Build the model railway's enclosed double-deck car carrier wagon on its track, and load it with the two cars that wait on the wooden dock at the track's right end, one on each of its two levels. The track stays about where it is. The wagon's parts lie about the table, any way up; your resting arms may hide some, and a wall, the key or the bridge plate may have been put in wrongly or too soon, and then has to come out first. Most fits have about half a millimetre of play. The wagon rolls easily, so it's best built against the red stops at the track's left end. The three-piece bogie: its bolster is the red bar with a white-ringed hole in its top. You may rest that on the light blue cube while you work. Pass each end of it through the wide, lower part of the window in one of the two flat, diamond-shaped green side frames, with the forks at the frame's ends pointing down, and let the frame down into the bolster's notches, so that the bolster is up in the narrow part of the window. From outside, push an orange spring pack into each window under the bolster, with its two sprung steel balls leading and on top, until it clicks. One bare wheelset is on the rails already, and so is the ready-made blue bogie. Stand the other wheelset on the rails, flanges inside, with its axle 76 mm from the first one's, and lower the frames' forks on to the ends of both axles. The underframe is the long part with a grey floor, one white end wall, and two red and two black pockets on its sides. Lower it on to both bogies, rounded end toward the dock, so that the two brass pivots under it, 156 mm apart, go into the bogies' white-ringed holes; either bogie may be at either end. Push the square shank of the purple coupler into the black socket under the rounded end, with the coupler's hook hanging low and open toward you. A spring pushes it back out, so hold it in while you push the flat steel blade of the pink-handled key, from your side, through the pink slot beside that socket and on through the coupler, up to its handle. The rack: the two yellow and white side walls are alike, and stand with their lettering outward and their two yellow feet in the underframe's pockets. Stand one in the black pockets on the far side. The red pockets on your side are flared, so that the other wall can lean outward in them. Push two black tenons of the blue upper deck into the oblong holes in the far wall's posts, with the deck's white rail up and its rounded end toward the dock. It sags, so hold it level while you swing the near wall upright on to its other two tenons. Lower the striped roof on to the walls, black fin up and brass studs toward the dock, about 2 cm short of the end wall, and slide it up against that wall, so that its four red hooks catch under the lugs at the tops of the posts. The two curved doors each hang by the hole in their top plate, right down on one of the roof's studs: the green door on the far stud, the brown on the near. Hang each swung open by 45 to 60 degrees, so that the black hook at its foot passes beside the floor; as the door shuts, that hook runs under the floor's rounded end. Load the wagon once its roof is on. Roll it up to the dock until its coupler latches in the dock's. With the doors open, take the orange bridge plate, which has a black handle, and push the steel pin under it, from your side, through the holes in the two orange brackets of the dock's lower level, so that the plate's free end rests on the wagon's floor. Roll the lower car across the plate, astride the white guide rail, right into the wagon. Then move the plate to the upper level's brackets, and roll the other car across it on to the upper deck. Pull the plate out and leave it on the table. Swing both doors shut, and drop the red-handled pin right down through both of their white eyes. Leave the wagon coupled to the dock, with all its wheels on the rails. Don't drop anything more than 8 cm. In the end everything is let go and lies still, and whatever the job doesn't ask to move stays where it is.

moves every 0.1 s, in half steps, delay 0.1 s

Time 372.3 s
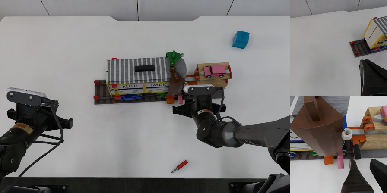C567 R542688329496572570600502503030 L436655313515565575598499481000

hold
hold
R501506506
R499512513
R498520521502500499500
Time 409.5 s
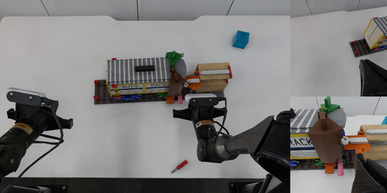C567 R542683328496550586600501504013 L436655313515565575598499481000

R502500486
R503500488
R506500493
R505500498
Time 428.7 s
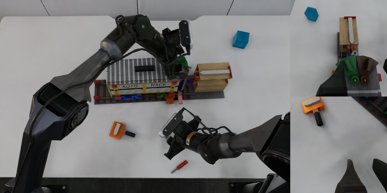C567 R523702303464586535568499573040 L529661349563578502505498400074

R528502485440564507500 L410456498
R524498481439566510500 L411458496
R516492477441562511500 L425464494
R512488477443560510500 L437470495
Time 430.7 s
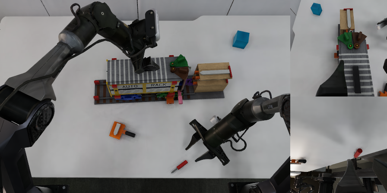C567 R539700283443574463557503418040 L508651348564577502505499400074

R491502484491502504500
R493500488493500503500
R495498489495500502500
R495498489495500502500
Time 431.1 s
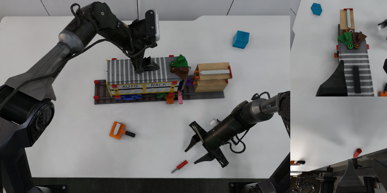C567 R539701282442572462556501417040 L508651348564577502505499400074

R495498489495500502500
R495498489495500502500
R496498491495500502500
R497498493
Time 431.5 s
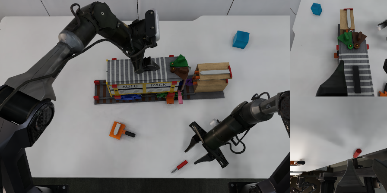C567 R539702281442572462555500417040 L508651348564577502505499400074

R497496493
R496496495
R498496496
hold
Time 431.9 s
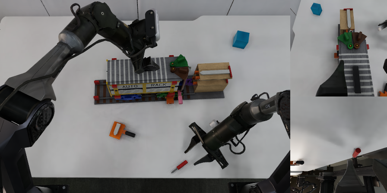C567 R539701281442571461555500417040 L508651348564577502505499400074

hold
hold
hold
R494506496
R490514491
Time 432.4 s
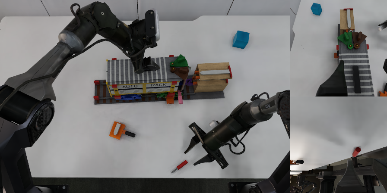C567 R538701280441571460555499417040 L508651348564577502505499400074

R483520486
R484526488
R489522494
R492522497
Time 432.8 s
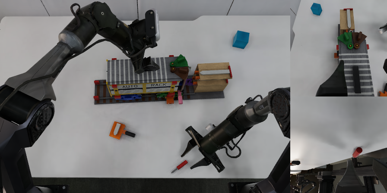C567 R535703277440569459556499417040 L508651348564577502505499400074

R492520497
R494520496
R495518498501500497500
R495518498
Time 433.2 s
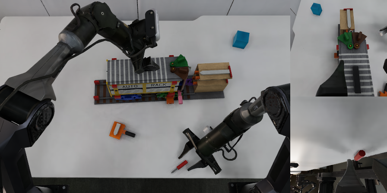C567 R533706276440569459555499417040 L508651348564577502505499400074

R494518496
R496516500
R500512500
R503510501
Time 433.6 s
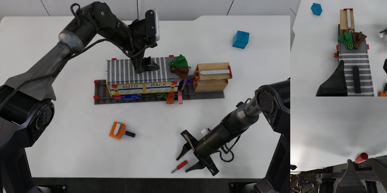C567 R532707275440569459555499417040 L508651348564577502505499400074

R505508502
R505508502
R505508502
R503506501
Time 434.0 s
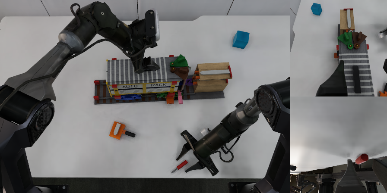C567 R532708275440569459555499417040 L508651348564577502505499400074

R503504501502500499460
R500502500502500499460
R500500500500500500475
R500500500500500500490
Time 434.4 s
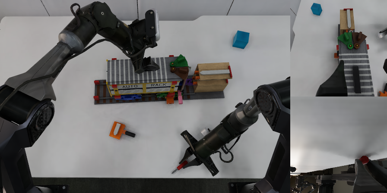C567 R532708275441570460556499417011 L508651348564577502505499400074

R500500500500500500491
R500500500500500500491
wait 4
R500474500
R499450498
R499456498
R499472494
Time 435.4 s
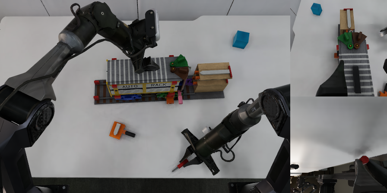C567 R533705276441571462554499416011 L508651348564577502505499400074

R499486494
R498490495
R497490497
R497490497
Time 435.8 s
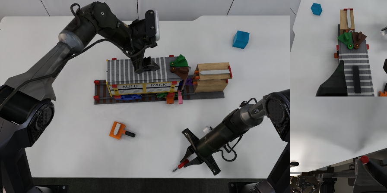C567 R533703276442571461555499416011 L508651348564577502505499400074

R498492496
R499494498
hold
hold
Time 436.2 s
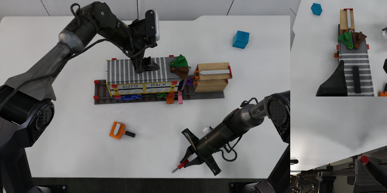C567 R532702276441570460555499417011 L508651348564577502505499400074

hold
hold
R495492509503496503491
R492484517510494507491
R487470539521488513491
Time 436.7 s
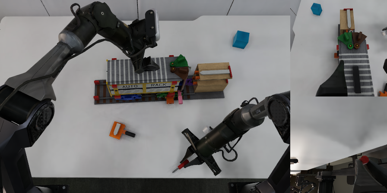C567 R532702275441570460556500417011 L508651348564577502505499400074

R483460560532484519491
R485450585547480523491
R491442598558476522491
R502436608568472520491
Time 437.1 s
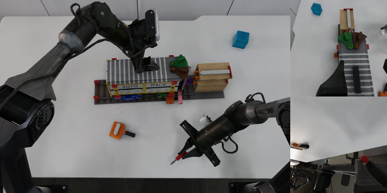C567 R530695284437570467562520424011 L508651348564577502505499400074

R510432612573470518491
R518428610576470513491
R524426608578470507491
R530426603577468501491
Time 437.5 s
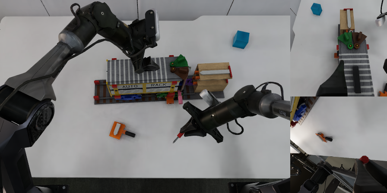C567 R532684301434574485569551449011 L508651348564577502505499400074

R533424599579468496491
R533422595579468491491
R535422594578468488491
R535422594578468483491
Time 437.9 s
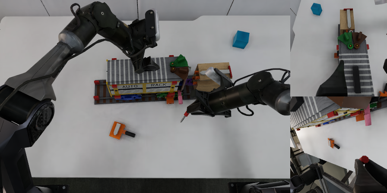C567 R536672314436577503576564487011 L508651348564577502505499400074

R536422596579468480491
R533422595579468476490
R529422594578468474490
R521426596577466472490
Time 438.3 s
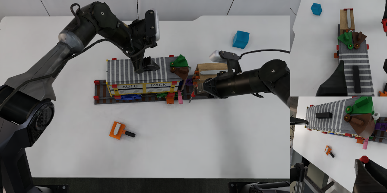C567 R540661326440577520579555527011 L508651348564577502505499400074

R514430596576464469490
R500442594571464468490
R490452592567464468490
R482476578554470474490
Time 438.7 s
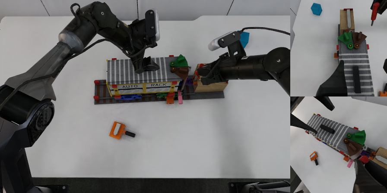C567 R542653337444575535577530557011 L508651348564577502505499400074

R482494567543476479490
R488510551529486487490
R492518541519494494490
R497516532513500499490
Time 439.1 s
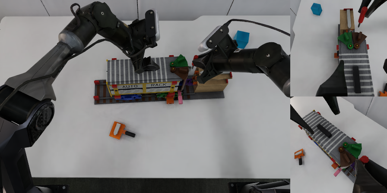C567 R539653346447573542566505575011 L508651348564577502505499400074

R500518524509502500490
R500512520506504499490
R502504519504504500490
R504500518504504500490
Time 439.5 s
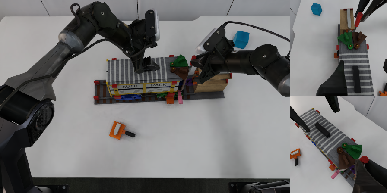C567 R538656347446572543565503576011 L508651348564577502505499400074

R503498516504504500490
R503496516504504500490
R503496516505506502490
R502496514505504502490
R501496513
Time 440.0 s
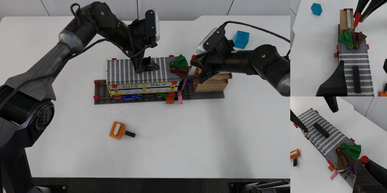C567 R538656348446572544566503575011 L508651348564577502505499400074

R501498506
hold
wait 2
R501504502
R502510504503502501490
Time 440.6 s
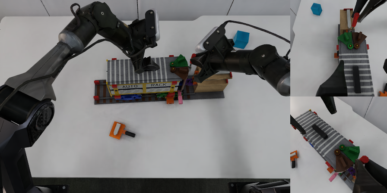C567 R538656349446571545566502575011 L508651348564577502505499400074

R502510504
R502510499
R500508496
R501508493
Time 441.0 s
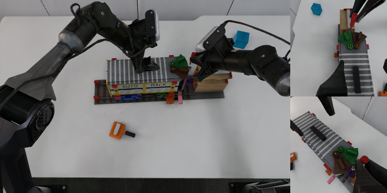C567 R538656350446570547567501574011 L508651348564577502505499400074

R501508493
R501508493
R500506496
R501504497
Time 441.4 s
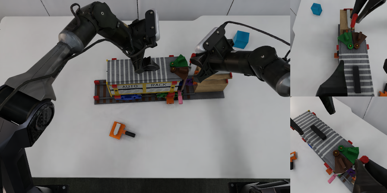C567 R538657350446570547567501574011 L508651348564577502505499400074

hold
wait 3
R500506500
R502512499
R502510499
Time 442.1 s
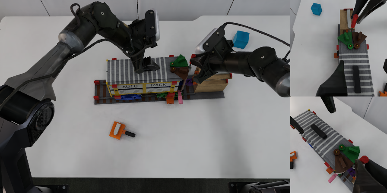C567 R538657349446570546567501575011 L508651348564577502505499400074

R501506502
R502502504
hold
hold
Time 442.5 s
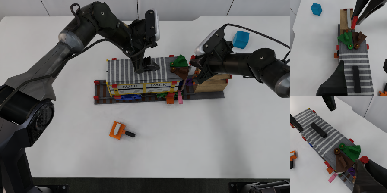C567 R538659349446570546567502575011 L508651348564577502505499400074

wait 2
R501506502
R501512502
R500512500
R499514498
R499516498
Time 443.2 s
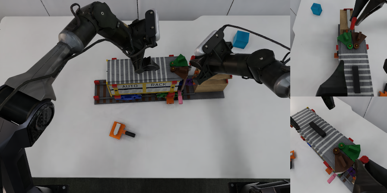C567 R538660350446570547567501574011 L508651348564577502505499400074

R499516498
R499516498
R497516499
R497514499
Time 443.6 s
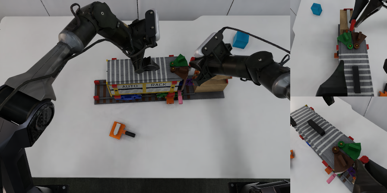C567 R538662350447570547567501574011 L508651348564577502505499400074

R498516496
R498518496
R498514496
R497508499
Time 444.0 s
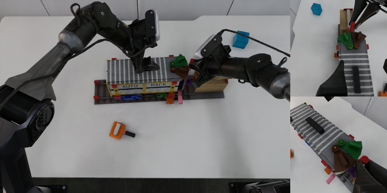C567 R538665350447570547567501574011 L508651348564577502505499400074

R497504497
hold
hold
hold
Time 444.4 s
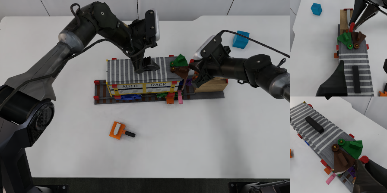C567 R538665350447570547567501574011 L508651348564577502505499400074

hold
R498500496
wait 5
R502500499500500500516
R502500499500500500516
R500500500500500500512
R500498500
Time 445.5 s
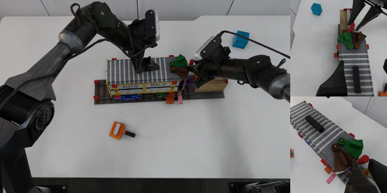C567 R539666349447570547567502574025 L508651348564577502505499400074

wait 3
R503494497
R507490495
R507490495
R505494496
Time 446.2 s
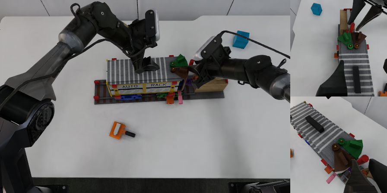C567 R539665349447570547567501574026 L508651348564577502505499400074

R510488489
R516480482
R528472464497504497500
R535468445492508497500
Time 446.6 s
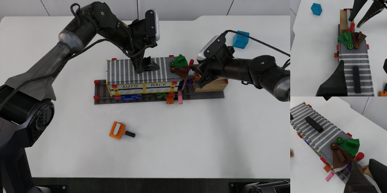C567 R541663348448570549568500573026 L508651348564577502505499400074

R550474419489522494515
R559480402488532492515
R572490390490548493507
R582492389496560495500
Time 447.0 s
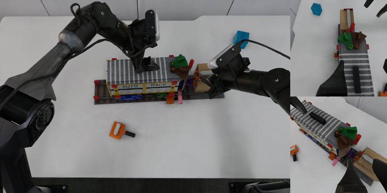C567 R549658334456574551578503563040 L508651348564577502505499400074

R581490405507564501500
R576486420518562505500
R560484443524550509500
R548482459525540511500
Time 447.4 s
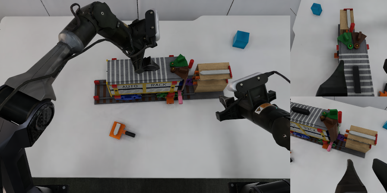C567 R560657318474574562593502537040 L508651348564577502505499400074

R527484482518522507500
R511488495511510504500
R502490504507502501500
R498492505
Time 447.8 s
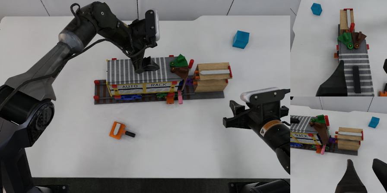C567 R567655313484566573598503519040 L508651348564577502505499400074

R498494505
R499494503
R499496503
hold
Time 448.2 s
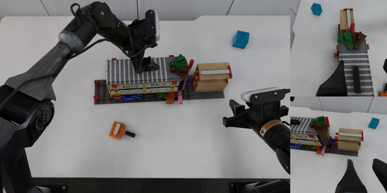C567 R567654313483566574598503519040 L508651348564577502505499400074

hold
hold
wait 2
L481490497501490502500
L463478495502478504500
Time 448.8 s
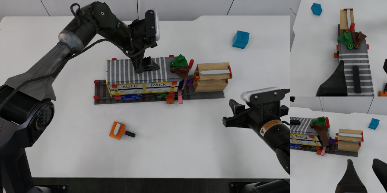C567 R567654313483565574598503519040 L508651348564577502505499400074

L430472489499462507500
L407476493498448510500
L382486486499436512500
L367494482500428511500
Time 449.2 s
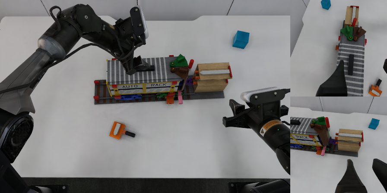C567 R567654313483565574598503519040 L497645345560579514524499403074

L358502471501422508500
L355508464504420505500
L354516451509422500500
L355522444512424497500
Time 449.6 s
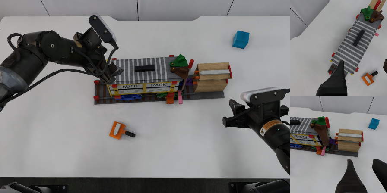C567 R567654313483565574598503519040 L474643339545581537562502422074

L361530432516426493500
L367536426519428489500
L381544424520436487500
L394548424521442484500
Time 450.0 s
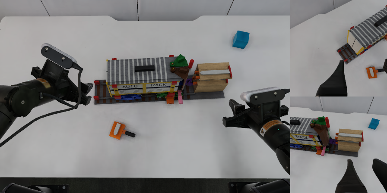C567 R567654313483565574598503519040 L451647325528576559589504454074

L419544435522454486500
L435540446520464487500
L461524471514478492500
L482512488507490497500
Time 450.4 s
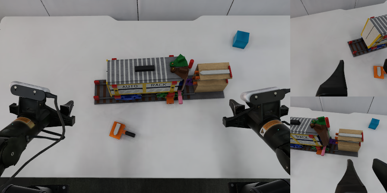C567 R567654313483565574598503519040 L437654313516567572598499479074

L494504501
L497502503
L499504503
L498506501
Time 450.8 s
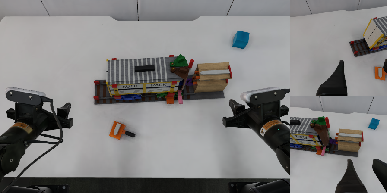C567 R567654313483565574598503519040 L436654313515566574598498481074

L498506501
hold
hold
hold
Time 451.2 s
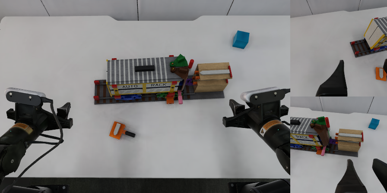C567 R567654313483565574598503519040 L436654313515565575598499482074

hold
hold
hold
hold
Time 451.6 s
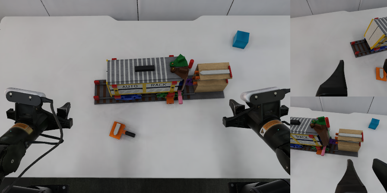C567 R567654313483565574598503519040 L436654313515565575598499482074

hold
hold
hold
hold
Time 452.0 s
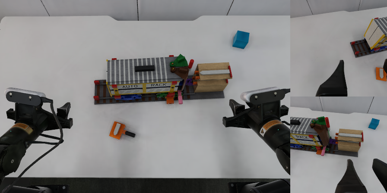C567 R567654313483565574598503519040 L436654313515565575598499482074

hold
hold
hold
hold
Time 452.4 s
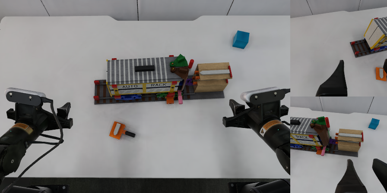C567 R567654313483565574598503519040 L436654313515565575598499482074

done
